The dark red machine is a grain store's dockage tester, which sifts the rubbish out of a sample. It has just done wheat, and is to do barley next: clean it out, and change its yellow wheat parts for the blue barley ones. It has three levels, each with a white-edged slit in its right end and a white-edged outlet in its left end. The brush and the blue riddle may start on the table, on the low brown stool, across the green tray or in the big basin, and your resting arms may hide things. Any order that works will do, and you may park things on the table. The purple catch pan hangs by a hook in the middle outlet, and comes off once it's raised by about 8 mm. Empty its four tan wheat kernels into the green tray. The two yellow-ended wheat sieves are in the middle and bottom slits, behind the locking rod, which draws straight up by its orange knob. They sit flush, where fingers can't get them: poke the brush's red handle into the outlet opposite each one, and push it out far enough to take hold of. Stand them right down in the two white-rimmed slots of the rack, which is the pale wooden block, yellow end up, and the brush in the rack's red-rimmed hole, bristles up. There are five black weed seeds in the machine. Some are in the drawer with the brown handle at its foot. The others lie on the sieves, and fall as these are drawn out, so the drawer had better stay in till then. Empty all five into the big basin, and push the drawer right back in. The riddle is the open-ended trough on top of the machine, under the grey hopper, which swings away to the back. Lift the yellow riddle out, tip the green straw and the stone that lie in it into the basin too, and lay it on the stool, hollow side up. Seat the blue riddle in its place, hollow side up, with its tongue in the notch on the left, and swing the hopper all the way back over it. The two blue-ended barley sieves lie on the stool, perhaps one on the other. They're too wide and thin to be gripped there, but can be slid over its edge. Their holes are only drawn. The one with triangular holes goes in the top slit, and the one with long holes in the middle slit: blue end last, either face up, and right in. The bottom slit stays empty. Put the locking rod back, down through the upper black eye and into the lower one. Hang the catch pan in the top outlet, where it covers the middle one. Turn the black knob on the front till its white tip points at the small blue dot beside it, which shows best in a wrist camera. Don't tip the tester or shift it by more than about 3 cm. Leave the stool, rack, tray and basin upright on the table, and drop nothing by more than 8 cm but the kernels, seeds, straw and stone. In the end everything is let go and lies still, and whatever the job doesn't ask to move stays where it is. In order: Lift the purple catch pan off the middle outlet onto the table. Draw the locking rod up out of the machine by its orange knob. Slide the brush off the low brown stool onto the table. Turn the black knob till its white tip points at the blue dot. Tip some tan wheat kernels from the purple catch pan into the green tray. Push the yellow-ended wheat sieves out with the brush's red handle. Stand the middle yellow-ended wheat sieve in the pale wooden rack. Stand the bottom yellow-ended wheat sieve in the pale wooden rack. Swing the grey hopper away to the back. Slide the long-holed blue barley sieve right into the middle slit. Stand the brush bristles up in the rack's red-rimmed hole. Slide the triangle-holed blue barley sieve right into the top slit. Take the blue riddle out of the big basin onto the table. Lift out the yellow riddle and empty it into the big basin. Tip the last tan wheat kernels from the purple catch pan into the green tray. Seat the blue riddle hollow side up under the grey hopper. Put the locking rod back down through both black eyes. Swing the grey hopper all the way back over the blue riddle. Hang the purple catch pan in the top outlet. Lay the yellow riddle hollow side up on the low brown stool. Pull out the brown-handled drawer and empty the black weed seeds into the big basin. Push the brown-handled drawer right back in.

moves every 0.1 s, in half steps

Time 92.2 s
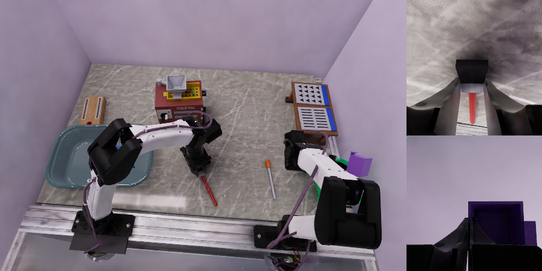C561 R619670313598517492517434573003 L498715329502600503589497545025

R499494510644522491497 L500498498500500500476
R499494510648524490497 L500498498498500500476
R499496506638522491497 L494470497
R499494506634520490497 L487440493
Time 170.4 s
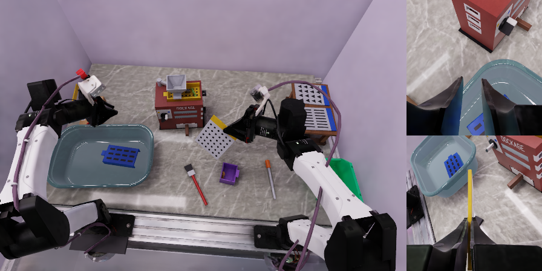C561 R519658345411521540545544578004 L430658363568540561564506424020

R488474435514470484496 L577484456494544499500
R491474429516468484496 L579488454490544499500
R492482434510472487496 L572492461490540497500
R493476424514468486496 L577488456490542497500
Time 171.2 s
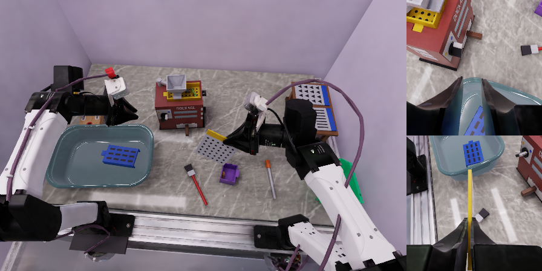C561 R517646328406524524528515595004 L451653354583546531532506406020

R492488432509470491496 L565488458490538497500
R471496457511470491496 L571486455490540497500
R449508482511472491496 L573484451488542497500
R449516496505476491496 L563486458488536497500
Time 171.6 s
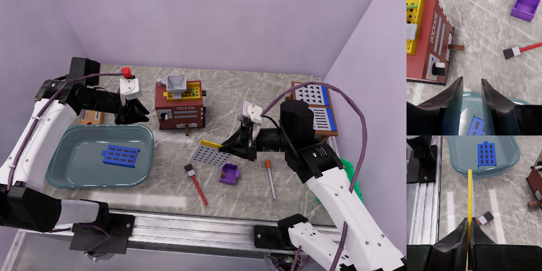C561 R511644321404525512513504599004 L462650350586548514514505401020

R444528523501486494496 L563486458488536497500
R443532545502496496496 L555490457486534498500
R436532556502498498496 L557486459488534497500
R445530549 L550490462488530497500
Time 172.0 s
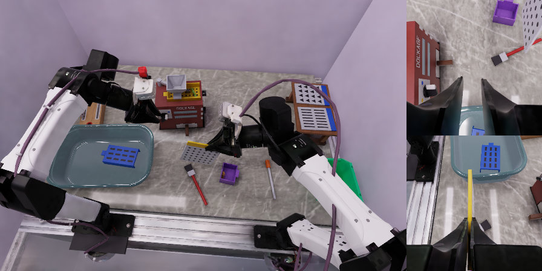C561 R502648325404527506507500600004 L470648346586550500498503400020

R453530542 L528496468487520495500
R458524533496502500496 L511500476489510495500
R457524527 L506500481489506493500
R463528525494502499496 L506498485491506493500
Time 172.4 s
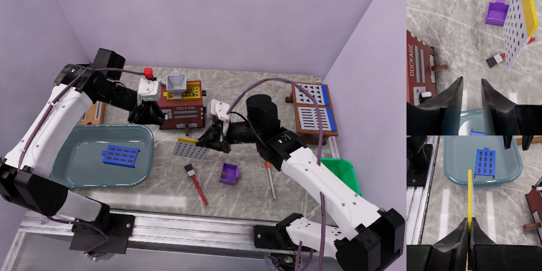C561 R496650329404526507506497600004 L472647345586551496494502400020

R470530522492502497496 L506498485491506493500
R476528517490502497496 L506498485491506493500
R478528515490502497496 L507498487491506495500
R480530515488502497496 L505500491493504495500
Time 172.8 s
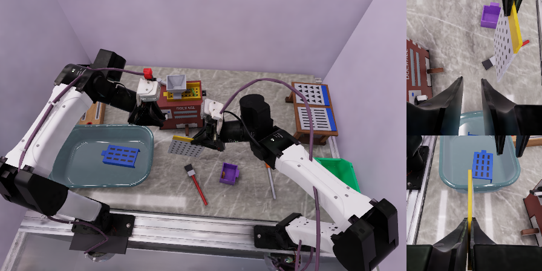C561 R493651331403525507506495600004 L473647343587549492492499400020

R479530513488502497496 L502500498
R481532512487502495496
R485532510487502495496
R491530507487502495496
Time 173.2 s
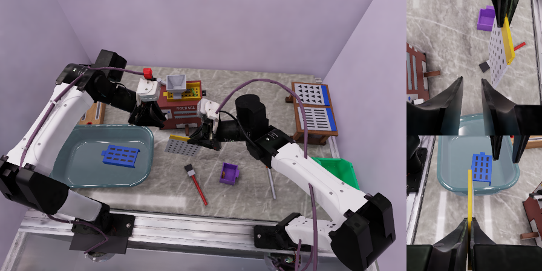C561 R490652332403524507506495600004 L473647343588547491491498400020

R495526507487502495496
R497526504487502495496
R497528504485502494496
R497528504485502494496
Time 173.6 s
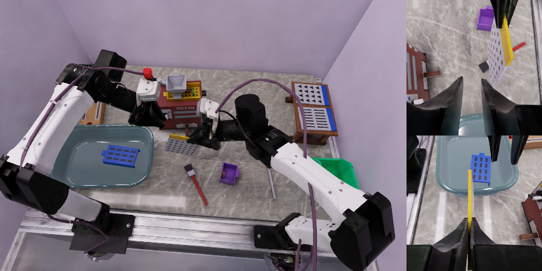C561 R490652333403524508507496600004 L473647343587547490490498400020

R496528502487500493496
R498520500489500495496
R502508496494500497496
R502502496
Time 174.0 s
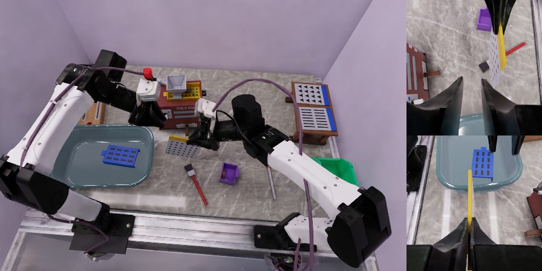C561 R490655333404527507507500600004 L473647343587547490490498400020

R502500496
hold
R500496500
R500494500
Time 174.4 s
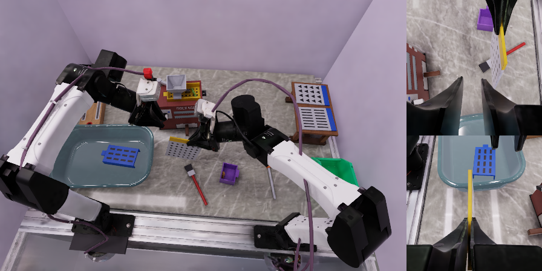C561 R490656333404528506507502600004 L473647343587547490490498400020

R500494500
R500494502
R500492502
R500494502
R500494502
R500494502 L498502480500498500520
R500494500 L493504461498498498520
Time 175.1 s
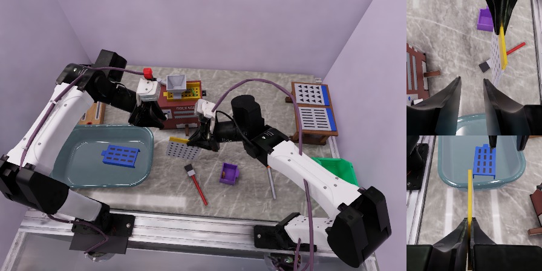C561 R490656333404528506507502600004 L473647342588547491491498400032

R500492500 L487506441496498498515
R500494502 L481506426
R500494500 L487502443
L493504463
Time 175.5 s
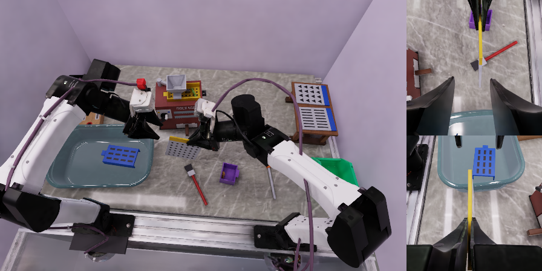C561 R490655333404527506507501600004 L471647335588547492491499400040

L500508482494500501500
L501514488492500501500
L520518500494496499500
L535522508498492498500
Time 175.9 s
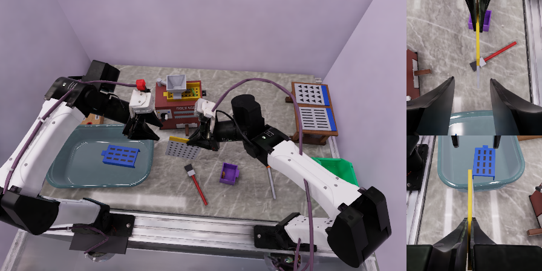C561 R490655333404527506507501600004 L472648334588547491491498400040

L544520515500490498500
L532506518506488497500
L522502512506490497500
L512506503504494500500
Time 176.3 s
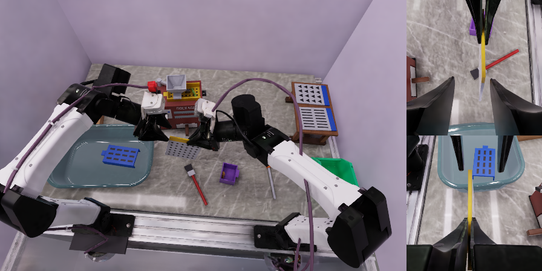C561 R490655333404527507507501600004 L477650335589545493493497400040

L511512493500498502500
L511514489
L509516489500500502500
L507516489500500504500
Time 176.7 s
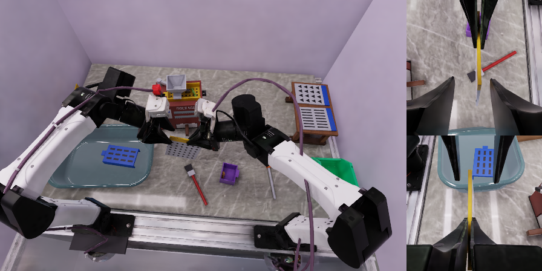C561 R490655333404527507507501600004 L480652334588546491492496400040

L507512489
L507510489500500502500
L503510492
L500506496
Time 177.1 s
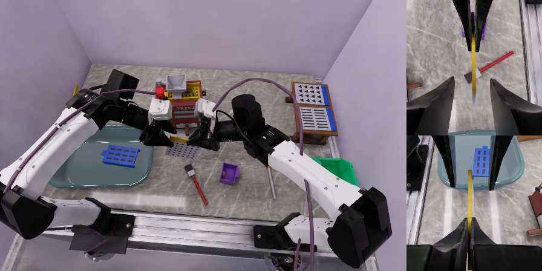C561 R490655333404527507507501600004 L481653332588546489490495401040

L498504498
L498504498
L498504498
L498502498
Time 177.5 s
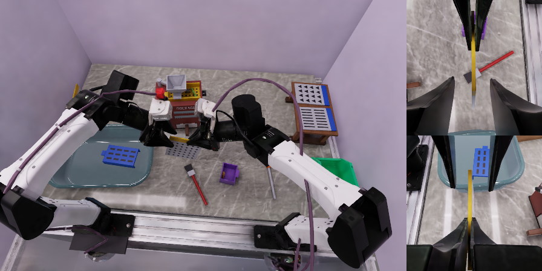C561 R490655333404527507507501600004 L481654332588546489491495401040

hold
hold
hold
hold
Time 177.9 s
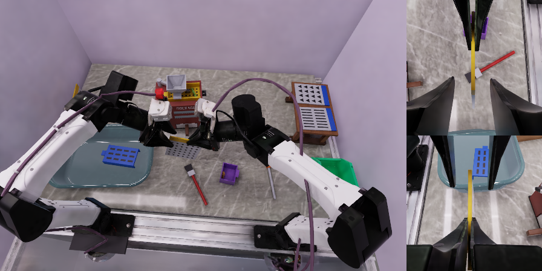C561 R490655333404527507507501600004 L481653332588547491491496400040

hold
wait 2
L500502500500500500460
L500502500500500500460
L500502500500500500474
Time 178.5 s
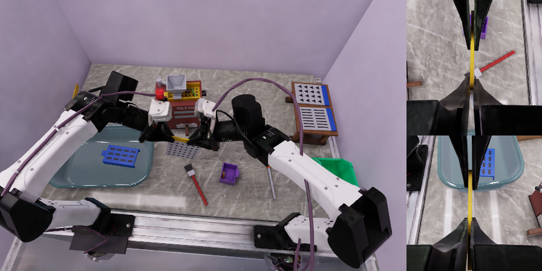C561 R490655333404527507508502600004 L481654332588547490491496400004

hold
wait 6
R500500500502498500522
R500500500502498500522
R500500500500500500520
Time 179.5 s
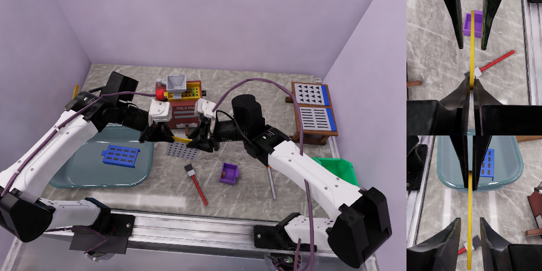C561 R490655333404527507507500600024 L480654332588547491492496400004

hold
hold
hold
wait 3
R507474507498504500500
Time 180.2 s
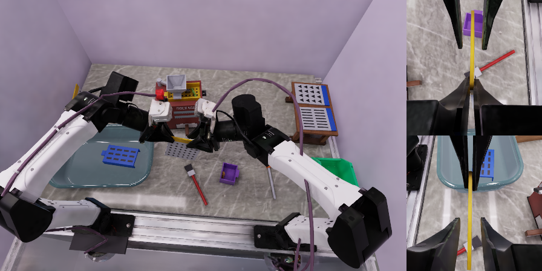C561 R490655333404527507507500600024 L480654332588547491492496400004

R514446514498506500500
R514438516500508500500
R503458542500518502500
R491498561496526500500
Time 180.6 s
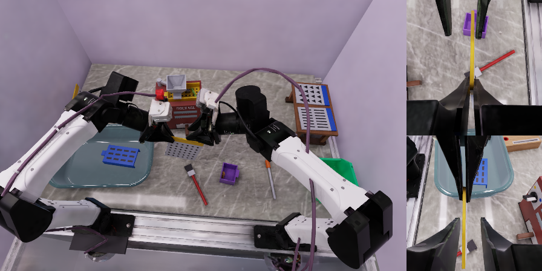C561 R490647335404525510510498599024 L480654332588547491492496400004

R486524568494530499500
R479534589496536500500 L478494515504488498497
R474536598498540502500 L453492532505474495497
R473528592500538502500 L444492535507470495497
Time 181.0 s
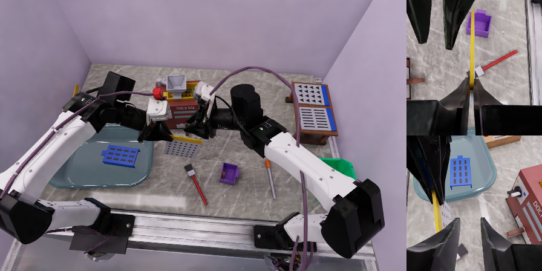C561 R488651345406525523524501597024 L478654334589546496497497400004

R471530596502540502500 L431490543509462493497
R472528600502542504500 L433490542509462493497
R475520596504540503500 L440496539507464493497
R474518600505542505500 L437492546507462493497
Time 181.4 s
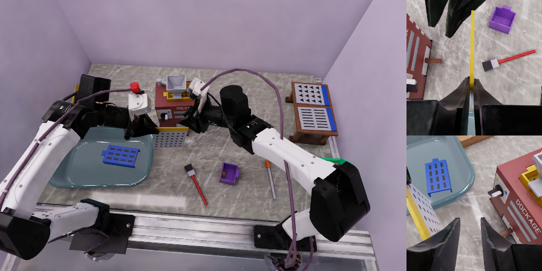C561 R485658356411526537539502592024 L468652339589543514515501401004

R472510604507544507500 L435494548509462493497
R474500598509540507500 L439496544507464495497
R474502602509542507500 L435496546507462495497
R476506604507542507500 L433494546507462495497
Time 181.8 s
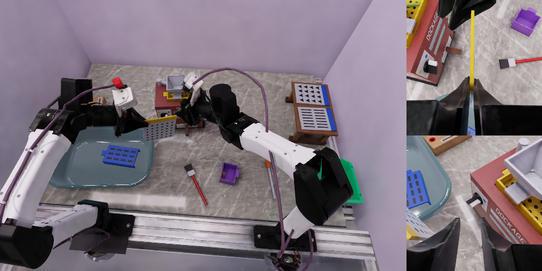C561 R481661367418525551553502585024 L458651345587539531533503406004

R477504597507540507500 L435496544507464495497
R485500572507530505500 L427496549509460495497
R495494545506522503500 L424494551509456493497
R499486526507514505500 L435494544509462495497
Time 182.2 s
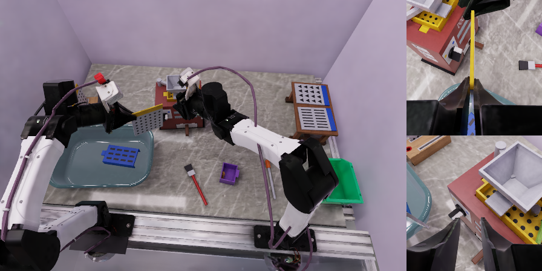C561 R479664375424525560563501578024 L448650351580535548550505414004

R497480523507510505500 L429490549509460495497
R496484519506508503500 L426488553511458495497
R496486517506506503500 L433492546509462495497
R496490515504506503500 L425492549509458495497
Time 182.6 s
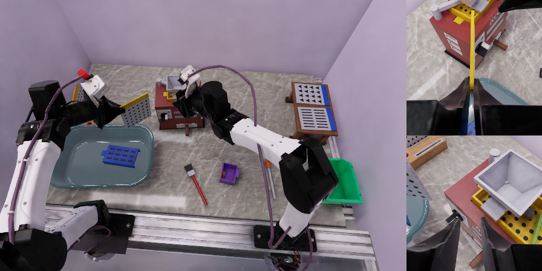C561 R479661377426522563565501576024 L439649357572531563565505424004

R497498510 L422488552511456495497
R499506506 L429488547511460495497
R498506502 L421488550511456495497
L418486552513454494497
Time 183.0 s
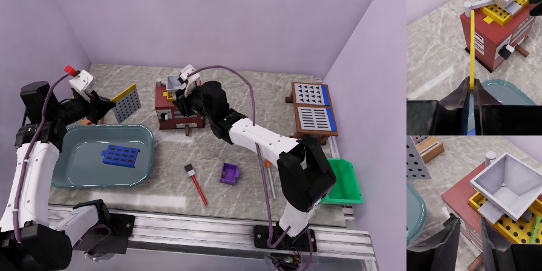C561 R479662378427521565566501575024 L430649363561526575577505436004

L425488547512458497497
L417490550514454496497
L412494555513452494497
L419498550511456495497
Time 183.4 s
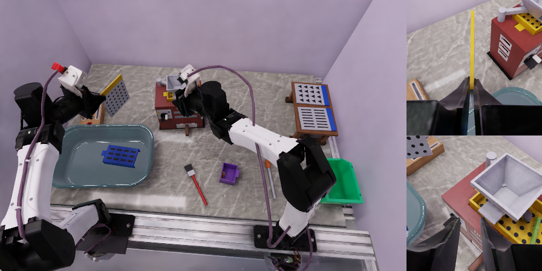C561 R479662378427521565566501575024 L421648368547521586587505451004

L412506553511452495497
L408510555511450495497
L415512548511456495497
L413518549511456495497
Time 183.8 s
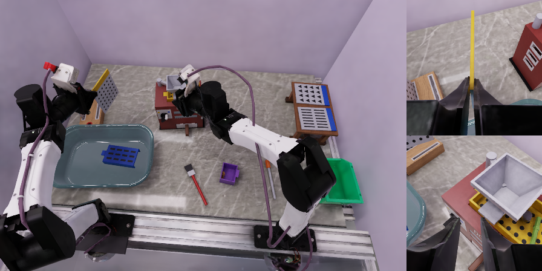C561 R479662378427521565566501575024 L411651375531519593595503468004

L415520545514456496497
L418528542514458498497
L420536540514458498497
L424540537516460498497
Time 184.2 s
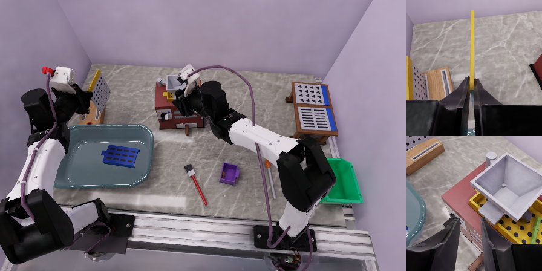C561 R479662378427521565566501575024 L404658379518517597598500482004

L426540535516462498497
L431536530516466500497
L437526526516468502497
L444514521519472504497
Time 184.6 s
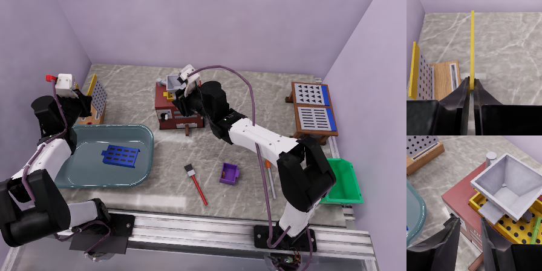C561 R479662378427521565566501575024 L398668383508516598600498493004

L456500515517478504497
L459496513517480504497
L461496511514482502497
L463502509512482503497
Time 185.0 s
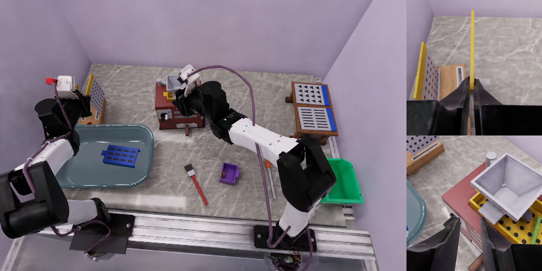C561 R479662378427521565566501575024 L395670385503512599600499497004

L465508508508484501497
L464508506508484501497
L466506506508484501497
L464508504508484501497
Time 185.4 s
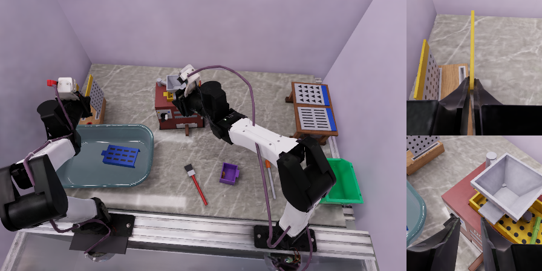C561 R479662378427521565566501575024 L394672386501512599600498499004

L468504502508484501497
L470498502508486503497
L474494499508486503497
L476492501508488503497
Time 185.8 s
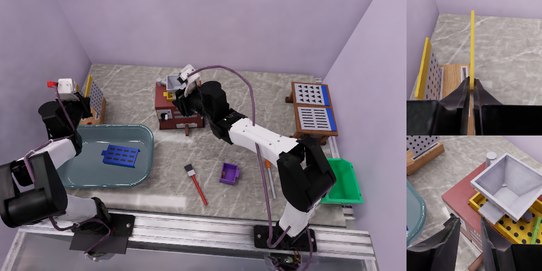C561 R479662378427521565566501575024 L393673386499511599600498501004

L476494499506488503497
L478496499504490502497
L480496498504490502497
L484498500502492502497
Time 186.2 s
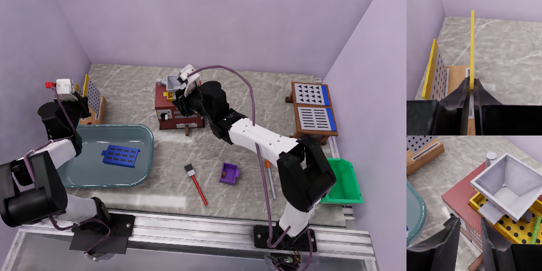C561 R479662378427521565566501575024 L391673386495509600600499505004

L492498501
hold
hold
hold
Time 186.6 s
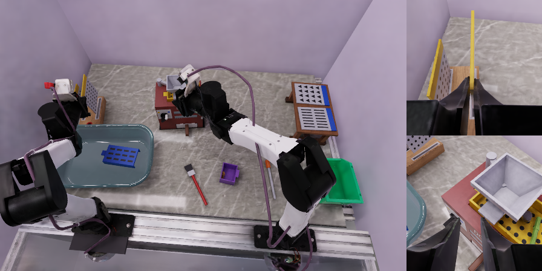C561 R479662378427521565566501575024 L390673386493508599600500507004

hold
hold
R495502523500500498475 L504506498
R487504544500500498475 L504514498500498500497
R492506549500500498484 L504514498
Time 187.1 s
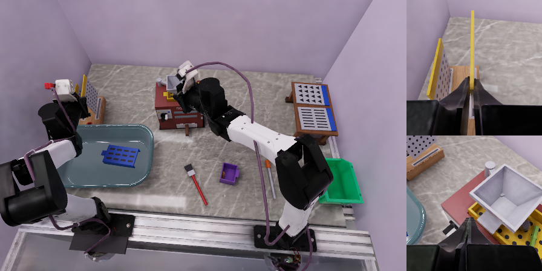C561 R476659381426519565566500575000 L390674386493508599600500508004

R505522544 L502510498
R518530530495500495500
R523522527497500494500
R524514529 L504508502
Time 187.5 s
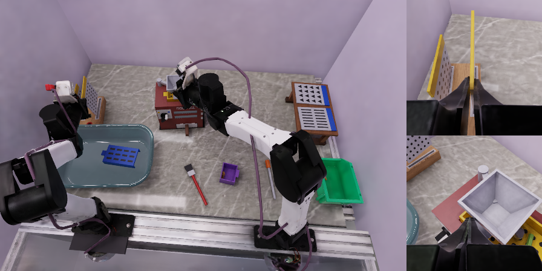C561 R477660385426520564566501575000 L389674386492509599600500508004

R524514529 L506518501
R531514537 L504528502
R538514546 L502532500
R543514559502504496500 L499518494498500498497
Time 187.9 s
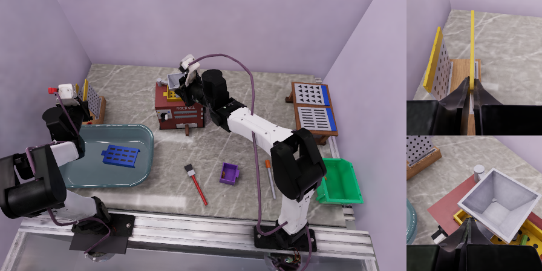C561 R479660388425521562564502577000 L389679385491510599600499509004

R545512569502504496500 L498506486494500499497
R539512574502504496500 L501496490
R533510575 L503494492
R525510572 L501492494
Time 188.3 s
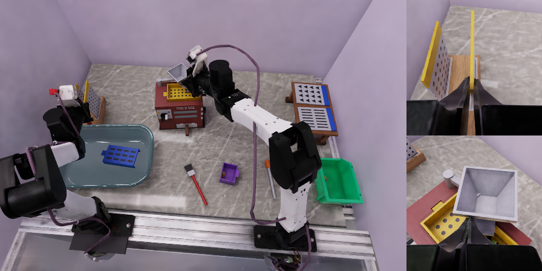C561 R485661399427521565567503575000 L390680385491511599600499509004

R521510570 L501494494
R515510571 L501494494
R509510571 L501494494
R502510570 L501496494
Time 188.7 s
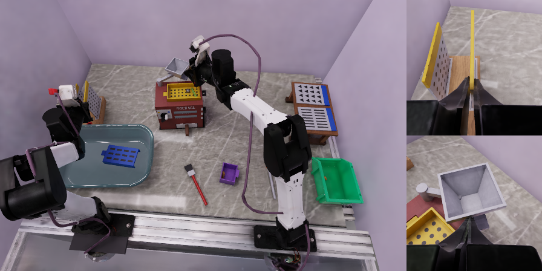C561 R486660410427520566567502574000 L390679384491511599600499509004

R496512565
R488518554499496494500 L498504498
R487522546497496494500 L498506500
R484524536497496494500 L498506500
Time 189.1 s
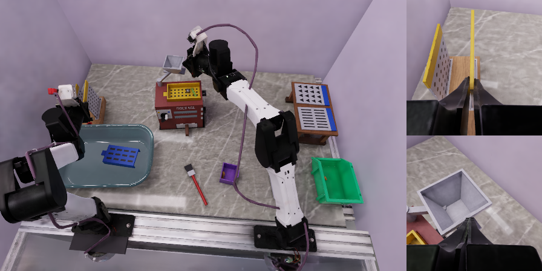C561 R484658419427518566567501574000 L390678384491511599600499509004

R483526530495496495500 L498506500
R490528517495496495500 L498506500
R495530507495496495500 L498506500
R509532495495496495500 L498506500
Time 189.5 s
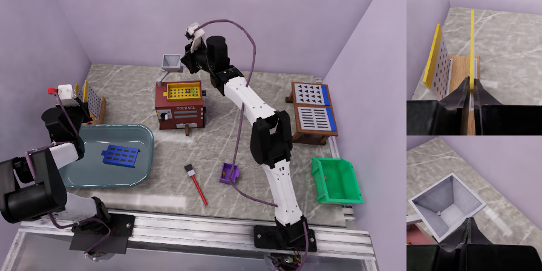C561 R482658423427518566567500574000 L390678384492511599600499508004

R519528494495498495500 L498506500
R527528491495498495500 L500506498
R527522493495498495500 L500506498
R531500492 L500506498
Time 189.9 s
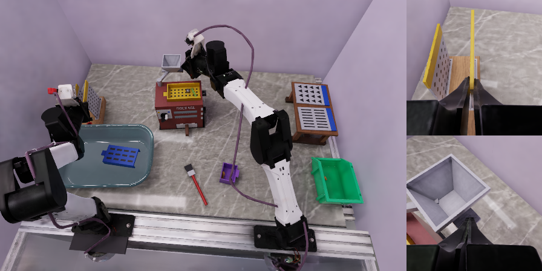C561 R482665421427523564566503575000 L390678384492511599600499508004

R531476492506498499500 L500506498
R537474490506498499500 L500506498
R537468490508500499500 L500506500
R533458490510500501500 L500506500
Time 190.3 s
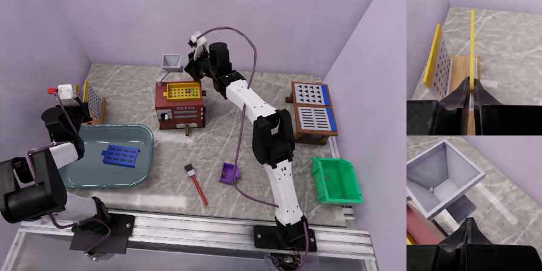C561 R486668421427526564566504575000 L390678384492511599600499508004

R525452493512498503500 L500506500
R521452493512498503500 L500504500
R518458496512498501500 L500506498
R515464494510498501500 L500504500
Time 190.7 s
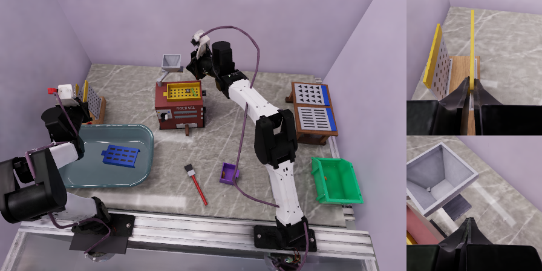C561 R487666421427524564567503574000 L390678384492511599600499508004

R515466494510498501500 L500504500
R515466494508498501500 L500504498
R513466494508500501500 L500504500
R508470497508500501500 L500504500
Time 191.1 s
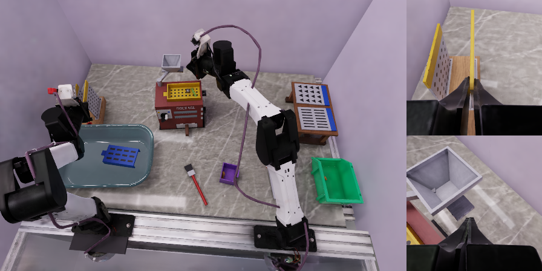C561 R488662420426522564566501575000 L390678384492511599600499508004

R506484499 L500504500
L500504500
R500518502 L500504500
R498522502 L500504500
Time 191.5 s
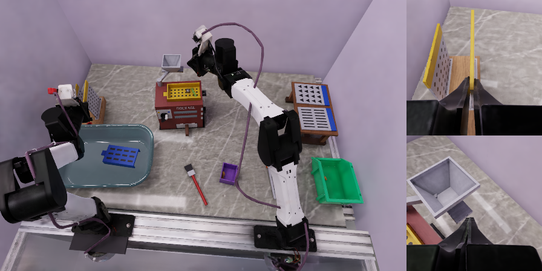C561 R488659420426520565566499575000 L390678384492511599600499508004

R498518502
R498516502
R500516502
R500516502
R500516502
R500516502
R500516502
